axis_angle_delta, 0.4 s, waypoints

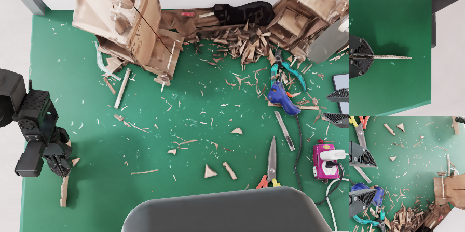R 309 -333 220, 22 61 -76, 94 -34 0, 39. L 168 345 35, -55 1 -83, 1 100 1, 7. Camera 155 32 870, 20 0 -98, -1 -100 0

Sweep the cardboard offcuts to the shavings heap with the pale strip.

right position: 0.1 0.0 0.0; rotation: -0.57 0.07 -0.82 0.1; gripper: 4.0
left position: 0.0 -2.5 0.1; rotation: -0.21 -0.03 -0.98 1.8; gripper: 0.5
